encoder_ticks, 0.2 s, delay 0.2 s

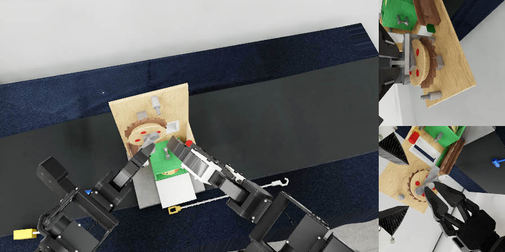R joints -15 -55 72 -120 80 36 9, 473 -27 267, 82 50 -26, -2 49 87, 84. L joints 1 22 -17 -99 86 31 8, 483 40 236, 67 -64 -36, 2 -48 88, 16. Camera 151 24 1007, 43 -10 -90, -22 -97 0
1878,1421,2871,679,2958,2460,2155,84,2060,2301,1857,923,3029,2396,2141,16

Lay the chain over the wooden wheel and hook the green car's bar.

1878,1421,2871,679,2958,2460,2155,84,2053,2300,1855,931,3028,2395,2138,0
